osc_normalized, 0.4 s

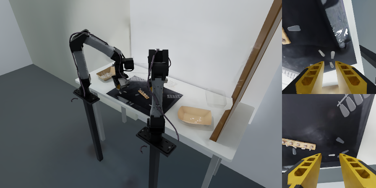R 275 -97 70, 3 -4 -100, -3 -100 4, 41. L 191 144 53, 3 -1 -100, -93 37 -3, 25. Camera -539 -682 777, 61 54 -58, 66 -75 -1

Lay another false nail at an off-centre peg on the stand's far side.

[0.033, -0.160, -0.078, 0.021, 0.040, -0.409, 0.11, -0.006, 0.005, -0.032, 0.005, 0.002, 0.005, 0.47]
